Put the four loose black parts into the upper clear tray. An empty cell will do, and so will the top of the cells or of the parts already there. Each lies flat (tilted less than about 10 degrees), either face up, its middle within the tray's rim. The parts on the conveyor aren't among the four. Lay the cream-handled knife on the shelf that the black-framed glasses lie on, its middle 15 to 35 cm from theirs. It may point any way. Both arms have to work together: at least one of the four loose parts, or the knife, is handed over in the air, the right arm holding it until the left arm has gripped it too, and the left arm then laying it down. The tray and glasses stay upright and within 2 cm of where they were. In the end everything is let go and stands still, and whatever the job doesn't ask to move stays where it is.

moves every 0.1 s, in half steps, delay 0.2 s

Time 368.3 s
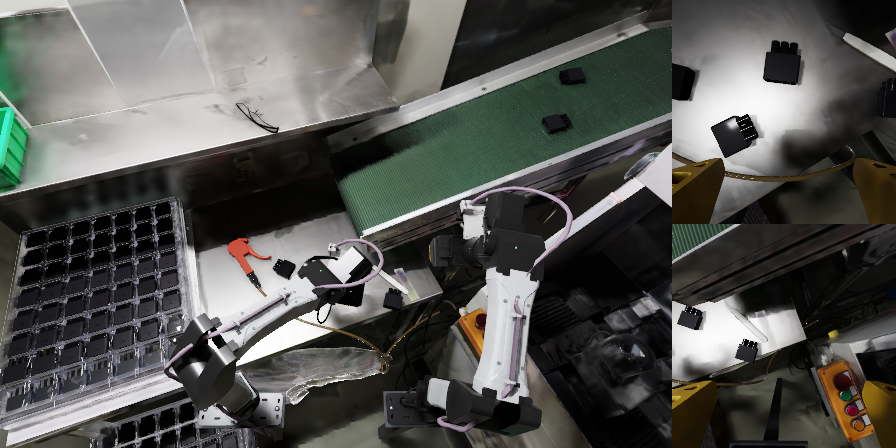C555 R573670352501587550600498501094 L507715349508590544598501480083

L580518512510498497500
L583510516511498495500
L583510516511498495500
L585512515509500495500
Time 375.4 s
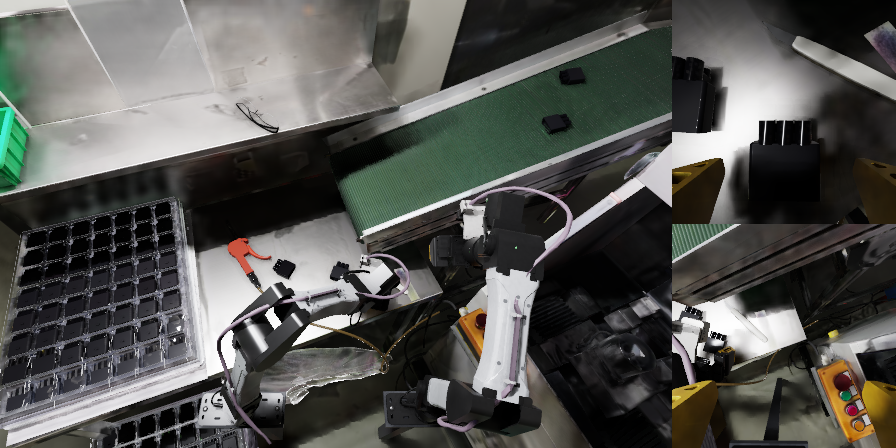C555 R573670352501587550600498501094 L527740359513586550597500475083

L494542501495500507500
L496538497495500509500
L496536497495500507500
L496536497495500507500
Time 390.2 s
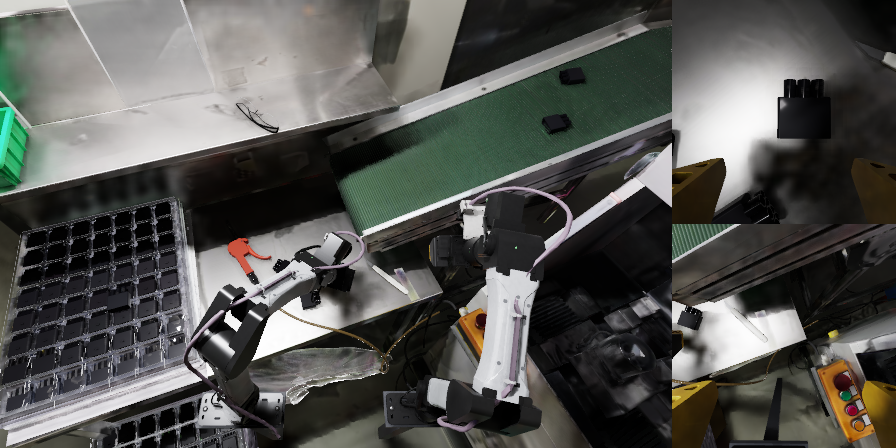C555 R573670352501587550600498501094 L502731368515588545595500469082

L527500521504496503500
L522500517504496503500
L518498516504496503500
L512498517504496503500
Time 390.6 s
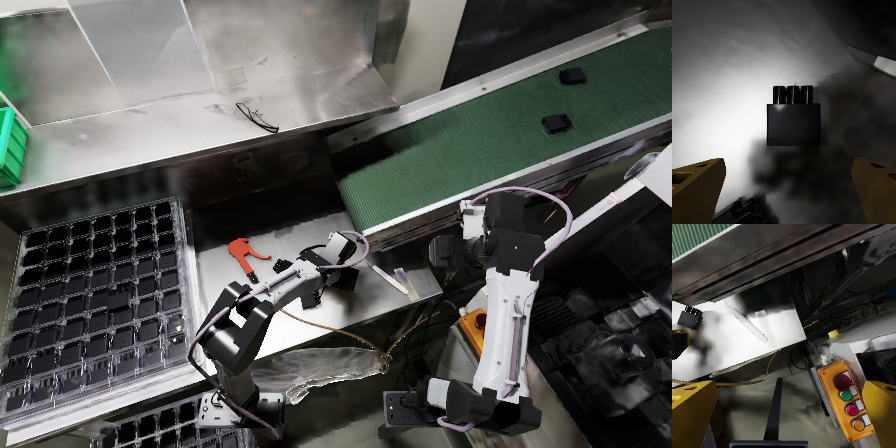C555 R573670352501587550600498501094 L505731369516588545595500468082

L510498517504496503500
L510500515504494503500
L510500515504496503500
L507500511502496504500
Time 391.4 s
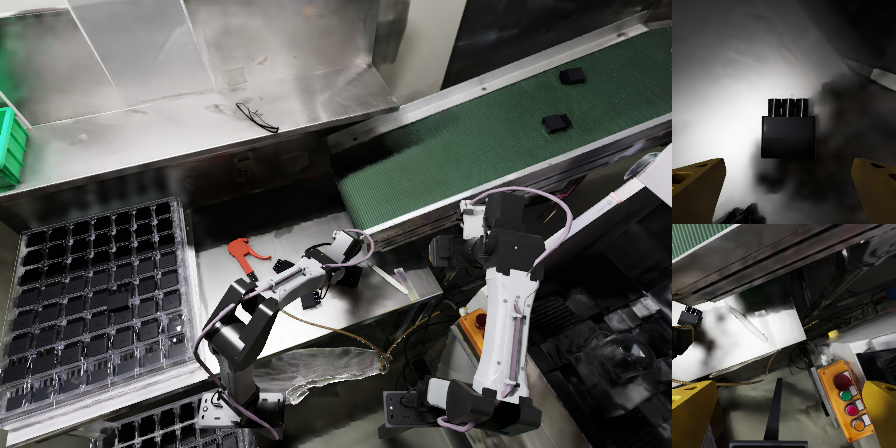C555 R573670352501587550600498501094 L507731371514587547595502469082

hold
hold
L502520504
L507540511500502500500
L505536509
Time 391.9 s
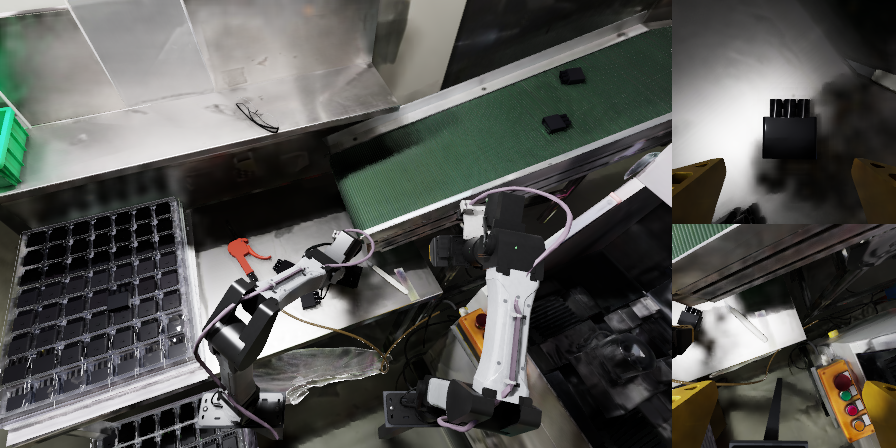C555 R573670352501587550600498501094 L506732371513588547595502470082

L503538508
L502540504498506500500
L501546504496506501500
L498546500496506502500
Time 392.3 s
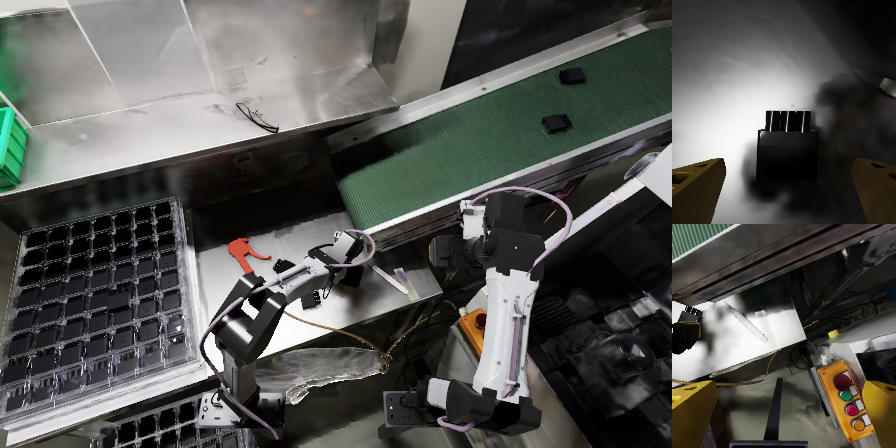C555 R573670352501587550600498501094 L508736374513587548596502471082

L498540496494506503500
L495536495494506501500
L496534497496506501500
L498530496496506501500
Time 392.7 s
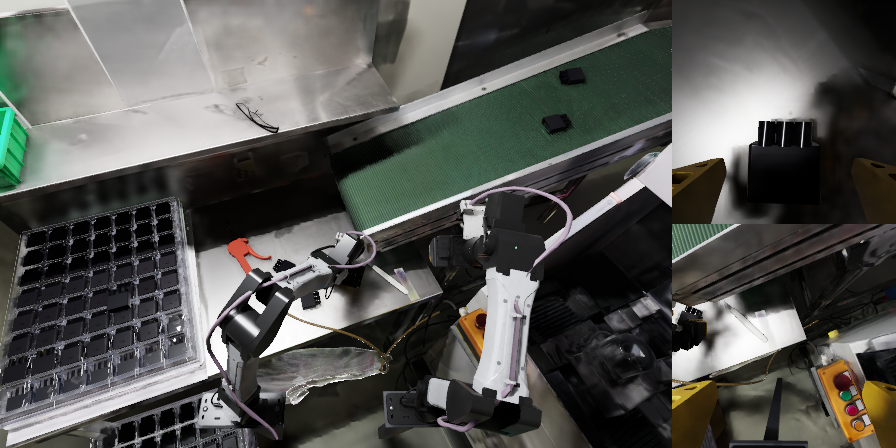C555 R573670352501587550600498501094 L509741376513587548596502471082

L495534495494506501500
L493532493494506501500
L493524493496506501500
L493518493496504501500
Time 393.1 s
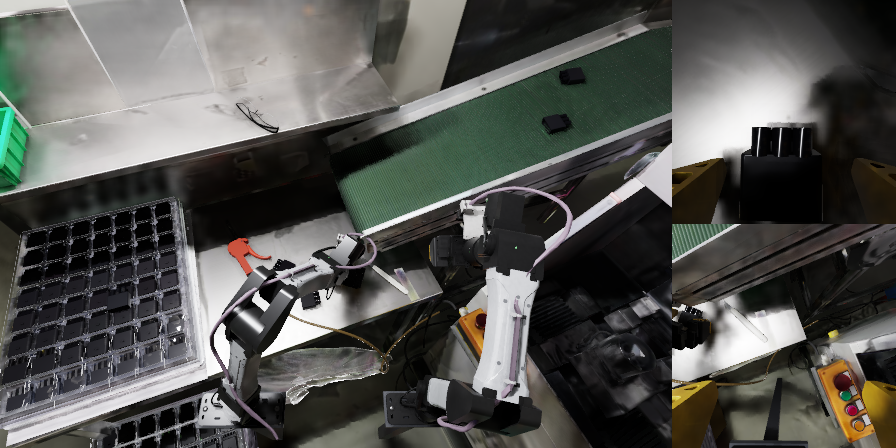C555 R573670352501587550600498501094 L510743377513587548595502470082

L491518491496504501500
L491518491496504501500
L491518491496504501500
L491516489494504501500
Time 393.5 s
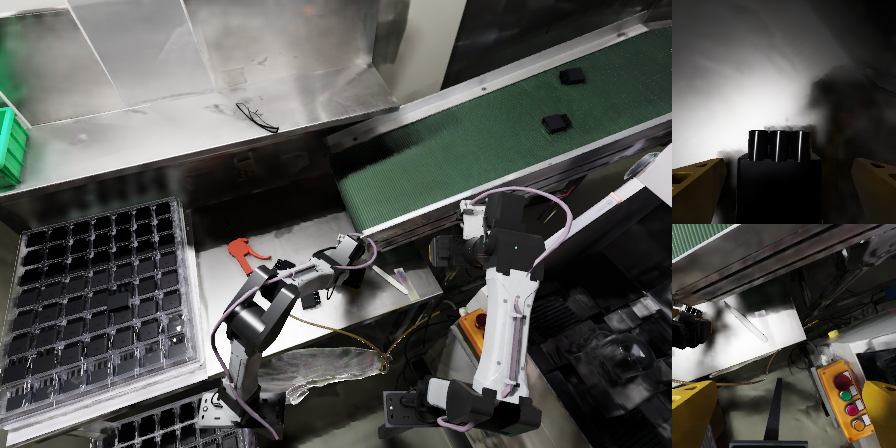C555 R573670352501587550600498501094 L510743377514586549595502469082

L491512493
L496506497
L498504496
hold
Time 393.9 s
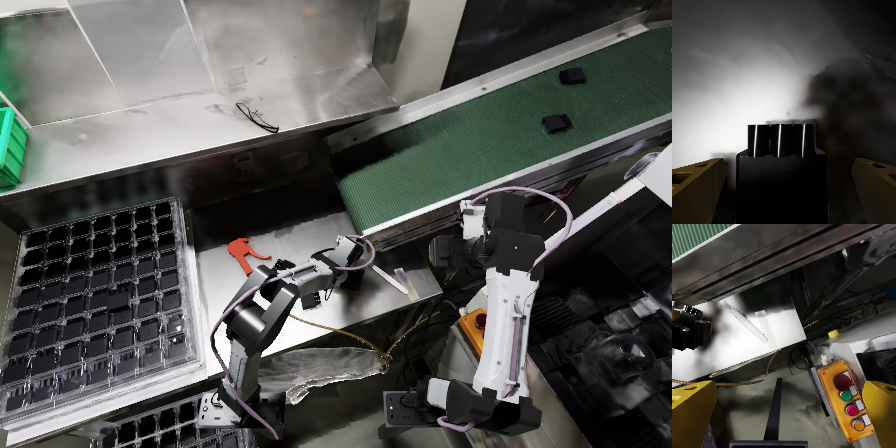C555 R573670352501587550600498501094 L509745376514587546595502468082

hold
hold
hold
L498500500500498500460
L500500500500498500460
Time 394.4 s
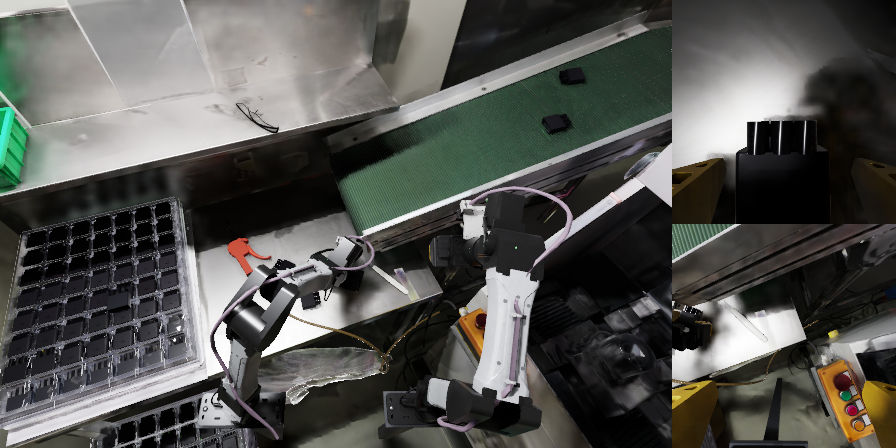C555 R573670352501587550600498501094 L509745376515588546595501467082

L500500500500498500460
L500500500500500500460
L500500500500500500460
L498500500500500500460
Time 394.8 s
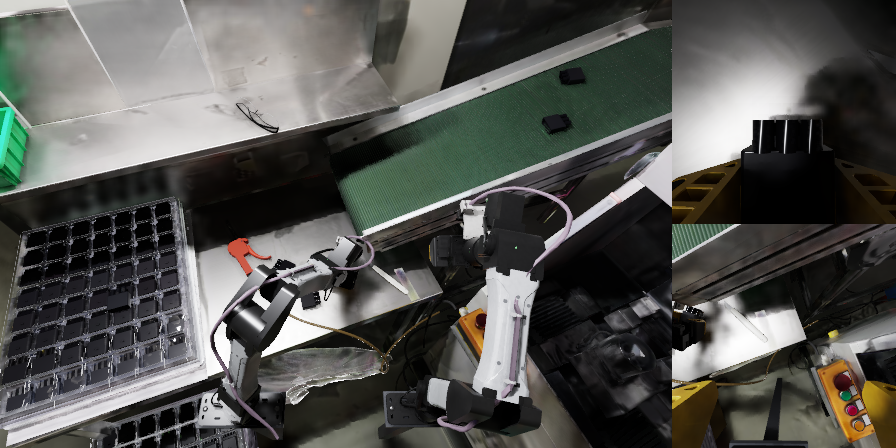C555 R573670352501587550600498501094 L509745376515588546595501467049

L495476489
L491454477
L483416460
L484380452506498497490
L478370467511496493490
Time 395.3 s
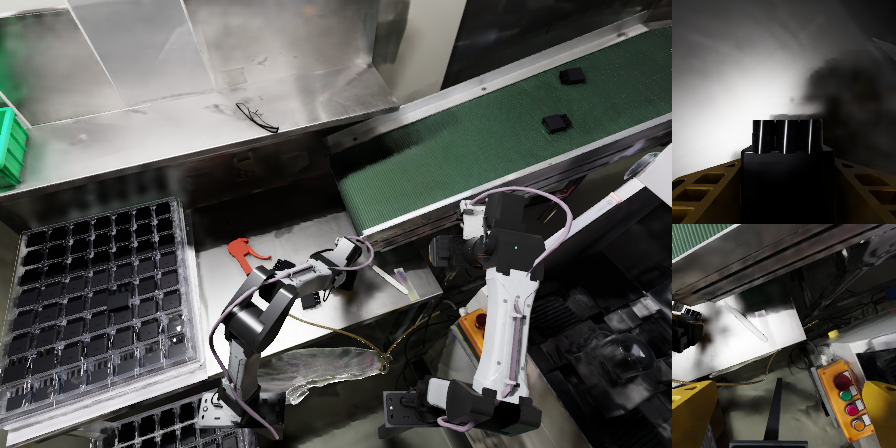C555 R573670352501587550600498501094 L506744372511590542594503467049

L469382480515494490490
L449416492511490495490
L429444499508488497490
L414458507506486497490
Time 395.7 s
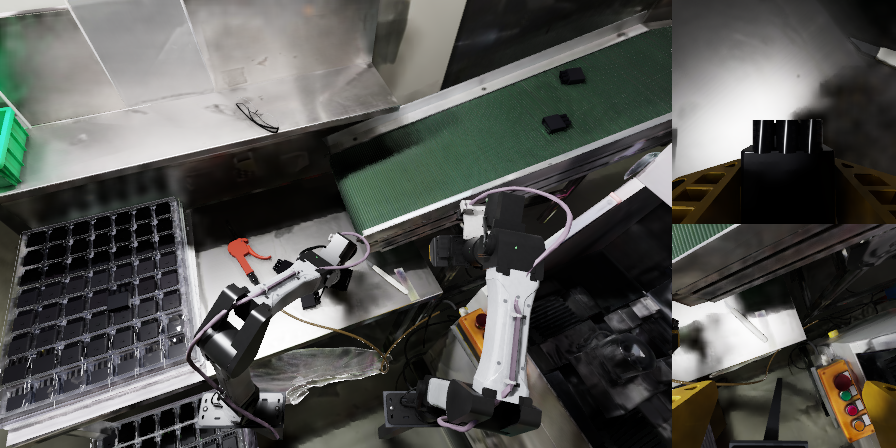C555 R573670352501587550600498501094 L501728366513589544595502469049

L414462509506488497490
L418462508506490497490
L422464508506492497490
L422466506506494497490
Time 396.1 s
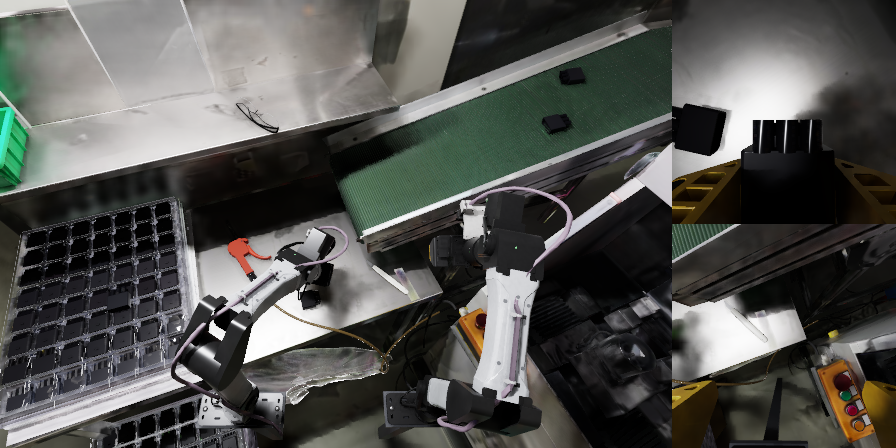C555 R573670352501587550600498501094 L486726369508589546598502480049

L422466506506494497490
L422466506506494497490
L424466506506496497490
L424466506506496499490
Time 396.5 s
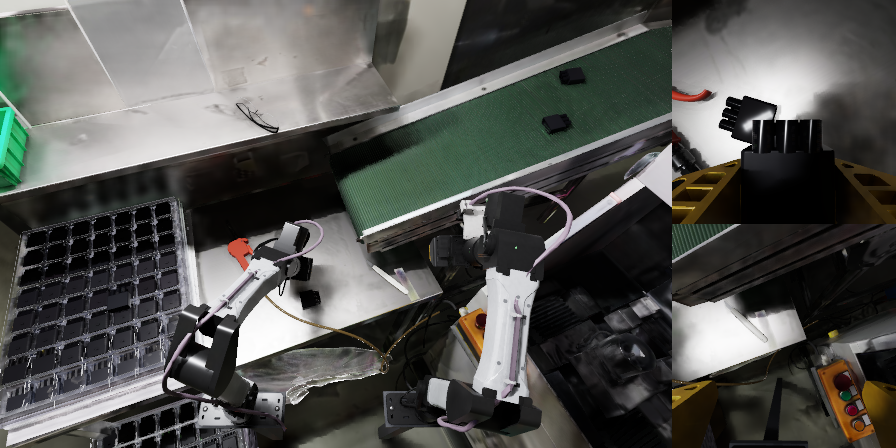C555 R573670352501587550600498501094 L471724371504589546599502488049

L426466505506496499490
L426466507506496499490
L426464507508496497490
L427460511510496499490
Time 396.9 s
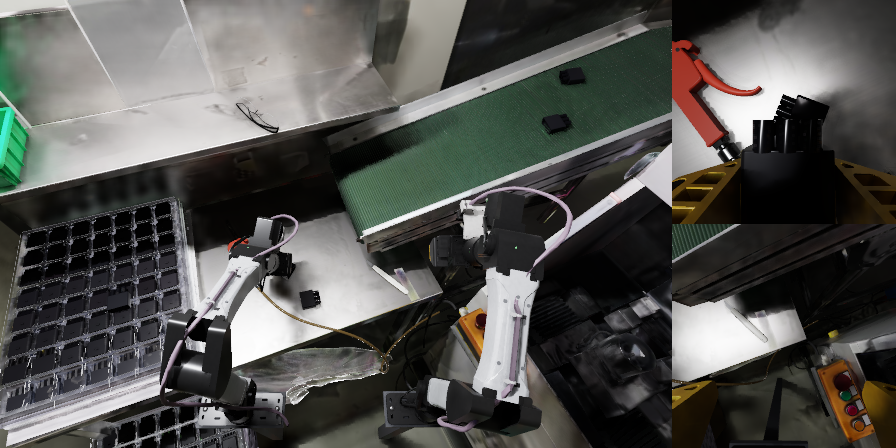C555 R573670352501587550600498501094 L457723372500589545600502495049

L427456513510496499490
L428452517510496499490
L426448523512496498490
L425446530514496500490
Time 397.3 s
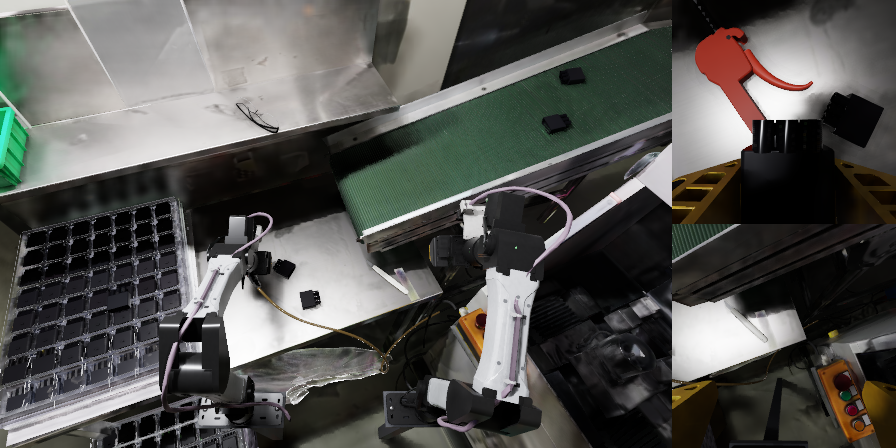C555 R573670352501587550600498501094 L443723371497590543600501503049

L427454527510496501490
L427462525508496499490
L425464526508496499490
L423462526508496501490
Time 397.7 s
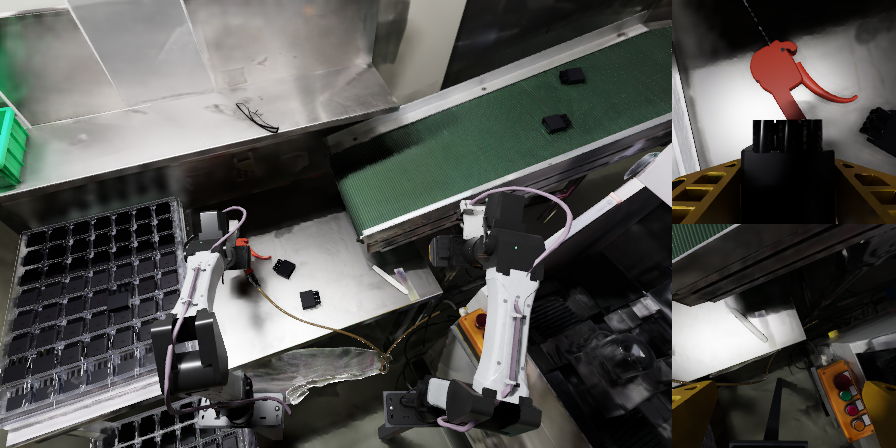C555 R573670352501587550600498501094 L429719374494589545599501510049

L423462528508496501490
L423462528508496501490
L421462526508494501490
L421462526508494501490
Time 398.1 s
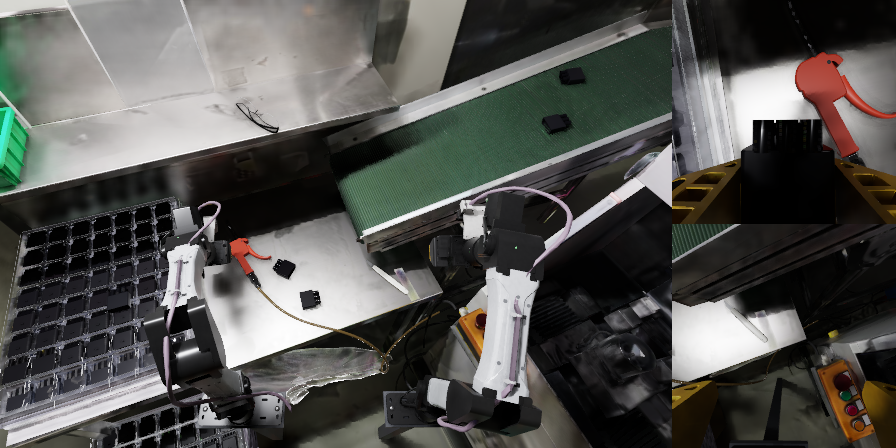C555 R573670352501587550600498501094 L415718376492589545599501517049

L421462526508494501490
L421462526508494501490
L421462526508494503490
L419464526508494503490
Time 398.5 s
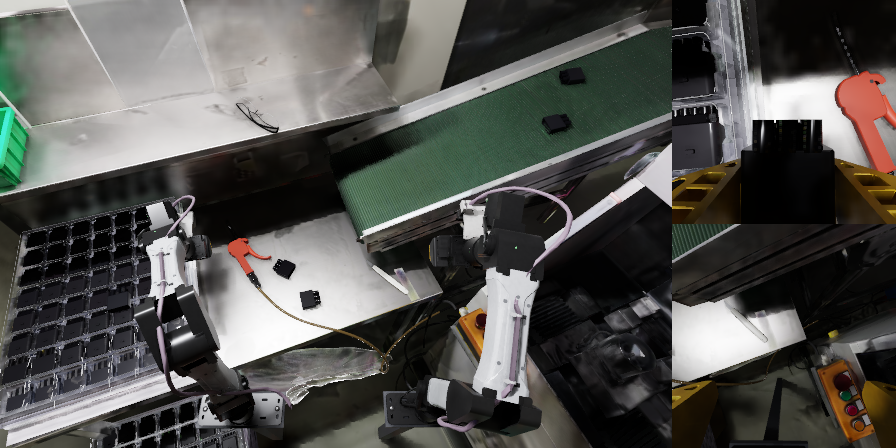C555 R573670352501587550600498501094 L401716378489589544597500524049

L418466524508494503490
L420478524506494503490
L428486523506496501490
L448488521506498501490
